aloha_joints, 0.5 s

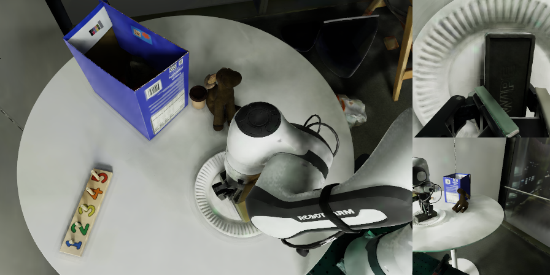R joints 12 -11 14 -159 6 148 34, 344 161 21, -3 1 -100, 25 97 0, 48. Camera 213 383 798, 34 -29 -89, -64 -77 1
[0.203, -0.183, 0.241, -2.769, 0.106, 2.576, 0.597, 0.55]

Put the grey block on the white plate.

[0.192, -0.188, 0.243, -2.790, 0.074, 2.610, 0.615, 0.80]
